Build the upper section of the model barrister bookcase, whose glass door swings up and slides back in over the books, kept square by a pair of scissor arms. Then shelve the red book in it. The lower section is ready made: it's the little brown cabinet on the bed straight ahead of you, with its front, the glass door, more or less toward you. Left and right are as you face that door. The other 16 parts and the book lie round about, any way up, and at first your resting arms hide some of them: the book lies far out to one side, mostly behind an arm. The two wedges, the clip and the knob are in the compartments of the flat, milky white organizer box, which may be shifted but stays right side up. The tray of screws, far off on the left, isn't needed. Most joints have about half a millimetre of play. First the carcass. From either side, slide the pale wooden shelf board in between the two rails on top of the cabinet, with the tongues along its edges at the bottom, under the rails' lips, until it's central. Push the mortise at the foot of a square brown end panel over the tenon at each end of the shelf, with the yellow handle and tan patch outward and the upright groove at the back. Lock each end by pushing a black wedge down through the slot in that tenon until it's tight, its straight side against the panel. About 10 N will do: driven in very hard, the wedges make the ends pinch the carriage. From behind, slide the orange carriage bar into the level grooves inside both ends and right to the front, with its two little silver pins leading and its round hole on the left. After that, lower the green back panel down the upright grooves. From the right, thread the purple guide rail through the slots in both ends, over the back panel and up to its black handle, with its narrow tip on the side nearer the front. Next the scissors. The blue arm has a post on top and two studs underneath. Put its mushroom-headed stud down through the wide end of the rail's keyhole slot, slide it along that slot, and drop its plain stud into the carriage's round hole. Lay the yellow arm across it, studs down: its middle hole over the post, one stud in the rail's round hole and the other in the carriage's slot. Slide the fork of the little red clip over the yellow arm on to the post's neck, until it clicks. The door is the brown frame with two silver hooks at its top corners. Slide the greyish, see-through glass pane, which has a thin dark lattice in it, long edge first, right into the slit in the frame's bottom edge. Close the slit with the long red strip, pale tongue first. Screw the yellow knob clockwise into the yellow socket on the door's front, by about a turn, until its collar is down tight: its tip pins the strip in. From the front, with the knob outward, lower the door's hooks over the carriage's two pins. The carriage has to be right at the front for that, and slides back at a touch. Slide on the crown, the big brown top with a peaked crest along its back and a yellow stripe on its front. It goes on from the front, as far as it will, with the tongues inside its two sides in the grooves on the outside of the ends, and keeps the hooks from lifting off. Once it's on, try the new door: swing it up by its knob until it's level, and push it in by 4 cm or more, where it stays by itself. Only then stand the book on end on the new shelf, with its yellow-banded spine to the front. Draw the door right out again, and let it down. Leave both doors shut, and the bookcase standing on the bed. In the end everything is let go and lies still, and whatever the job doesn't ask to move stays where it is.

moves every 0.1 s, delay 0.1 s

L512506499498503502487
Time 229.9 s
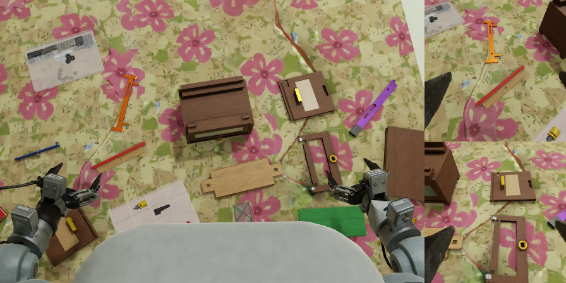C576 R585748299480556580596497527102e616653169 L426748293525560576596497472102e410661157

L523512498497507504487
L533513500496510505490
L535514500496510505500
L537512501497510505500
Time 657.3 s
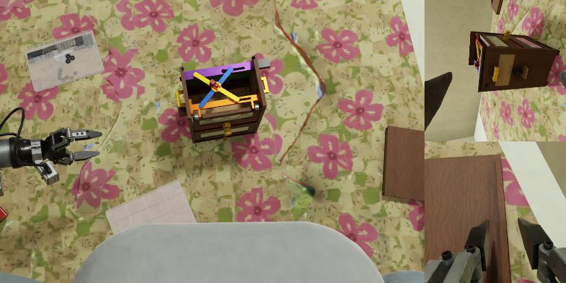C576 R668788300516568572598496482032e636656214 L436734307590537522467592481101e367634236

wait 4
R500505507
R501510512
R502510510500500501500
R502509507
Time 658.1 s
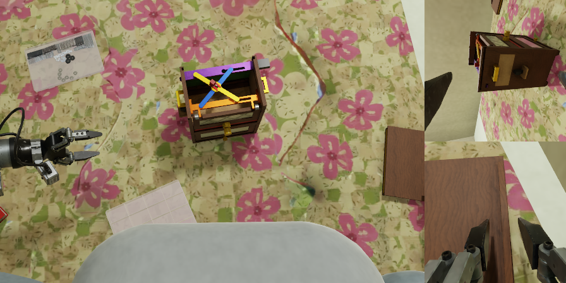C576 R668791303515568572598497483032e635659215 L436734307590537522467592481101e367634236

R504508506
R501507505
R501506504
R501505503
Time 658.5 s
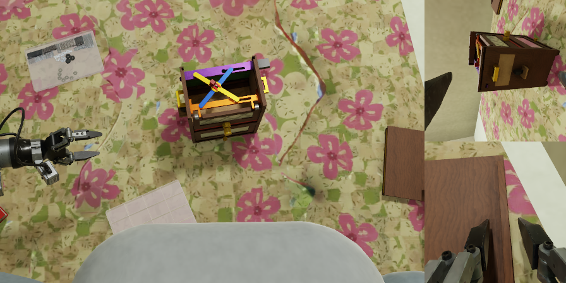C576 R668793306515568572598497483032e633663217 L436734307590537522467592481101e367634236

R501506503
R501506504
R500506503
R500504501
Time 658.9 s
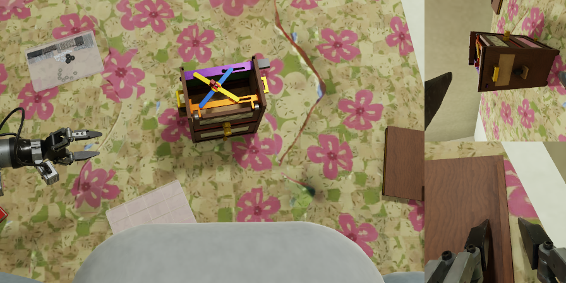C576 R669795307515568572598497483032e631666218 L436734307590537522467592481101e367634236

R500502499
hold
hold
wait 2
R499501499500500500468
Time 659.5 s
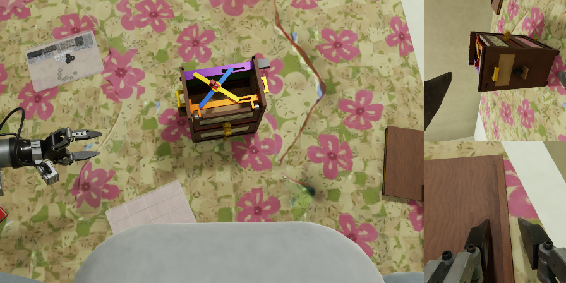C576 R669796308515568572598497483032e631667218 L436734307590537522467592481101e367634236

R499501500500500500468
R499501500500500500479
R500500500500500500493
R500500500500500500493
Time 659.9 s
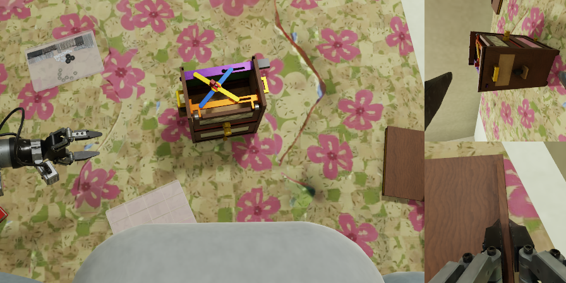C576 R669796308515568572598497483008e631666218 L436734307590537522467592481101e367634236

R500500500500500500493
R500490500
R500479500
R492469501498495499493
R480466502496491499493
R463467504495486499493
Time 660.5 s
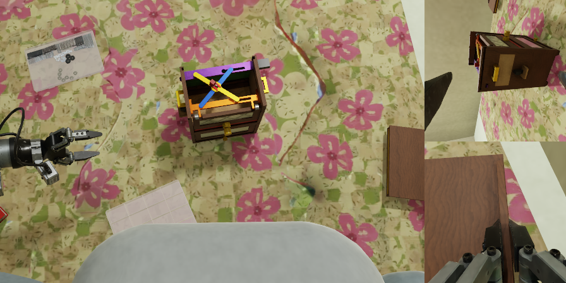C576 R667787307512570571599495487008e636656217 L436734307590537522467592481101e367634236

R450469504494484498493
R451477502494485499493
R456482501495487500493
R463484501496489499493
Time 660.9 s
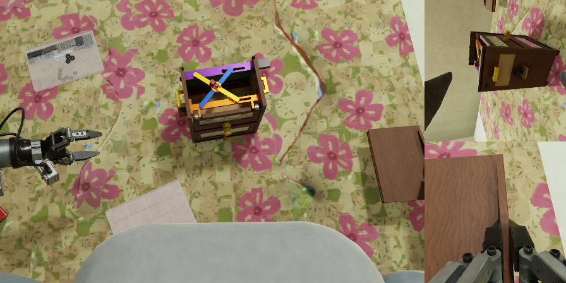C576 R651776308500575566599493508008e642639220 L436734307590537522467592481101e367634236

R477489502498493499493
R475490502498493500493
R471488501497491499493
R465484504497489499493
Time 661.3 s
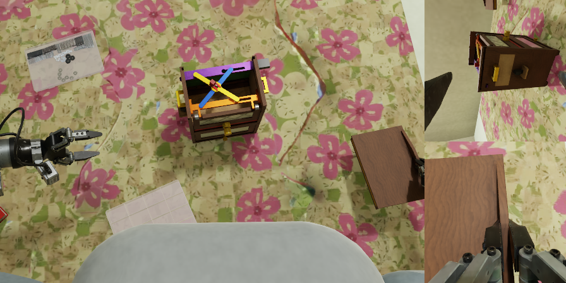C576 R640771308493578562597492521008e644631223 L436734307590537522467592481101e367634236

R476489503498493500493
R476489504499493500493
R471487504498490500493
R464484506498488500493
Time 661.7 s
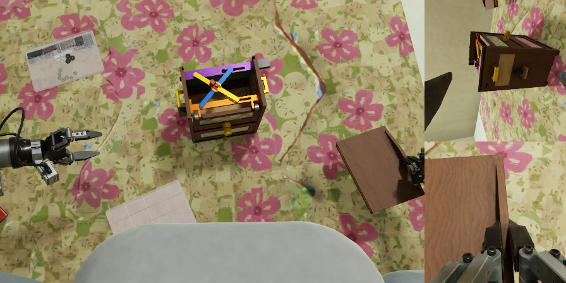C576 R630767307487581557594492533008e645626225 L436734307590537522467592481101e367634236

R475488506500493500493
R474488506500493501493
R469488504499490500493
R463484507499488501493
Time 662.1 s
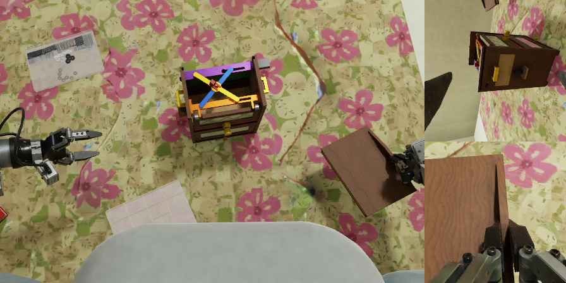C576 R619763308480583553589492546008e645622226 L436734307590537522467592481101e367634236

R474488506499492501493
R475488506500493501493
R469487505499490501493
R461485507499488502493
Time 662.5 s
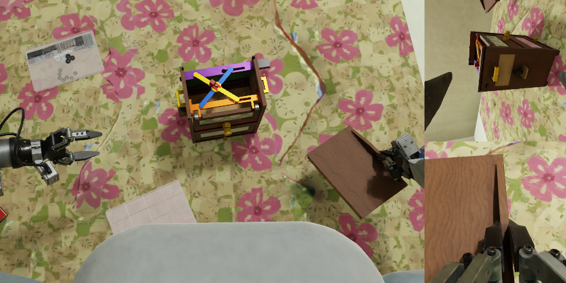C576 R608759308473584547582494557008e645621227 L436734307590537522467592481101e367634236

R475488508501493501493
R474489507501493501493
R468489504500490501493
R460484507500488503493
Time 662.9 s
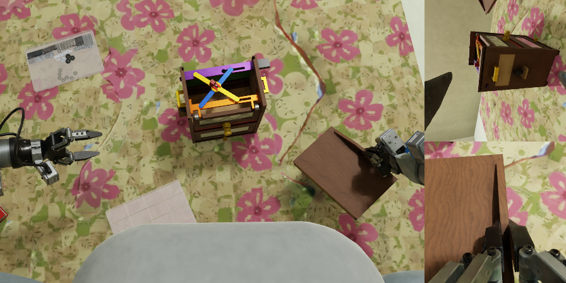C576 R597755309467585542574495568008e645623226 L436734307590537522467592481101e367634236

R474489506500492502493
R475489508501493502493
R468488506500490502493
R460485507500488503493
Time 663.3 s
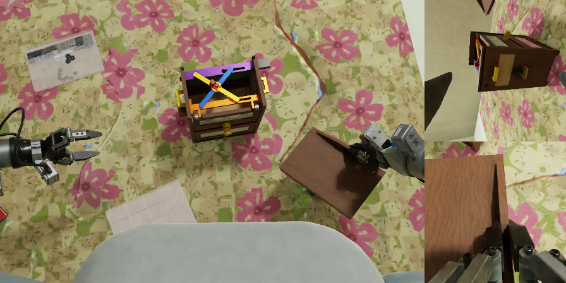C576 R586752309460585535564498577008e644627226 L436734307590537522467592481101e367634236

R474488508501493502493e497519495
R475489508502493502493e497521495
R468489505501490502493
R460486505500489504493
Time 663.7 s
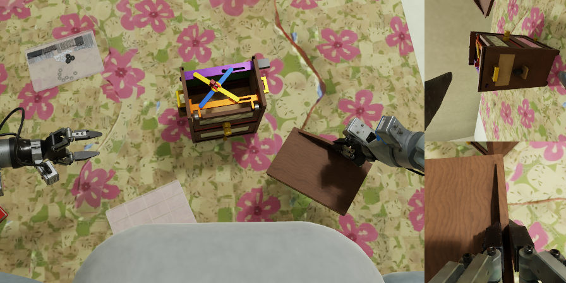C576 R575748311454584529553499585008e643636225 L436734307590537522467592481101e367634236

R474488507501493503493
R475490507501493502493
R469490505501490502493
R460486507502488504493
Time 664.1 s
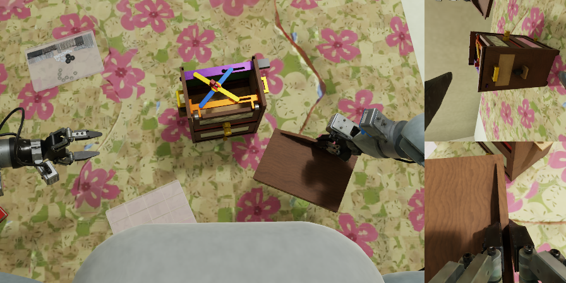C576 R563745312449583523542501591008e641644226 L436734307590537522467592481101e367634236

R474490505501493503493
R474491506501493503493
R469491505501490503493
R462488508501489505493
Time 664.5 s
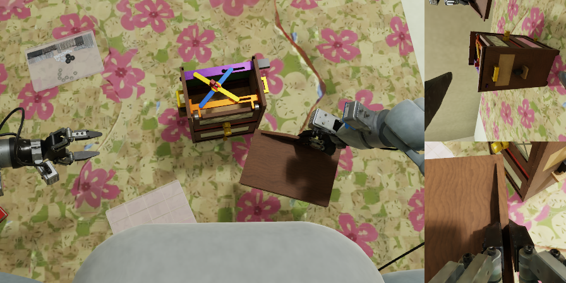C576 R551741313443580516529501596008e638653230 L436734307590537522467592481101e367634236

R477492507501493503493
R477492507502493503493
R471492507501491503493
R462490508501489505493
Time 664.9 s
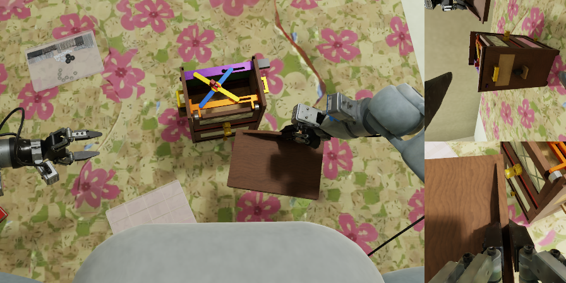C576 R540738314438578510517501599008e634660236 L436734307590537522467592481101e367634236

R477493507502493503493
R478494508502494503493
R471493509501491504493
R465491510501490505493
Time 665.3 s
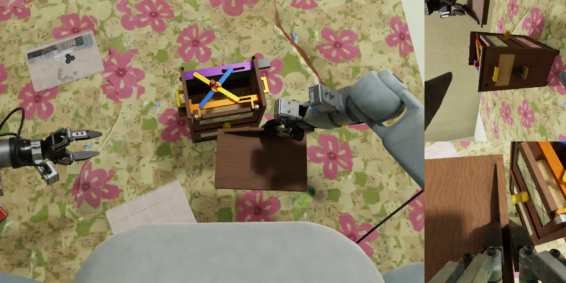C576 R529736316433574503505501600008e629666244 L436734307590537522467592481101e367634236

R477494509502493503493
R483498509502494503493
R485500510501495503493
R485500511501496502493
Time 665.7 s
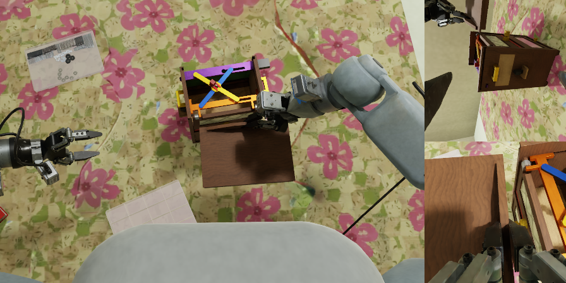C576 R519734319430571497494499600008e623671252 L436734307590537522467592481101e367634236

R488499509501496502493
R490499507500496502493
R493500506500497501493
R493499506501498501493
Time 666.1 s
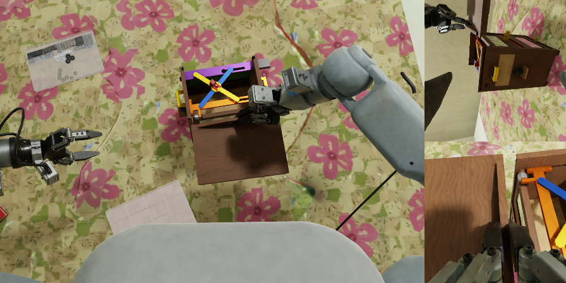C576 R515734322428569493488498599008e618674257 L436734307590537522467592481101e367634236

R493499505501498502493
R493499504e498496509
R494499504500498501493e499495510
R497499505
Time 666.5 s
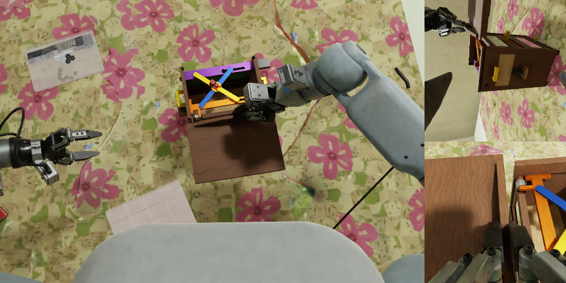C576 R512734323427568491485498599008e617674259 L436734307590537522467592481101e367634236

R498499504
hold
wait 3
R499500503
R498500506
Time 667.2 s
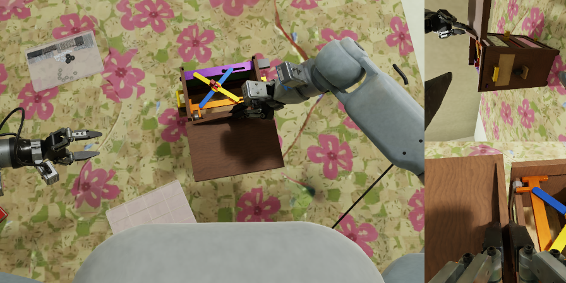C576 R512734324427568491485497599008e616673261 L436734307590537522467592481101e367634236

R498501507
R498501508
R499502507
R499502507
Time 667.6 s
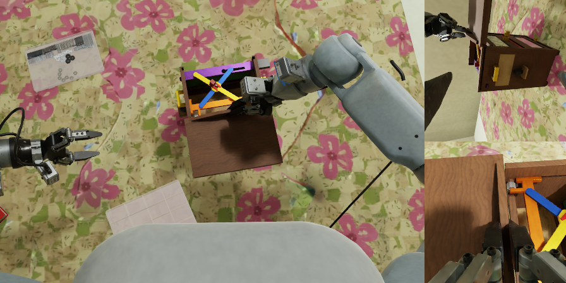C576 R511735327427568491485497599008e615674263 L436734307590537522467592481101e367634236

R500502505e501494506
R500501504e502493506
R501501505
R501500506
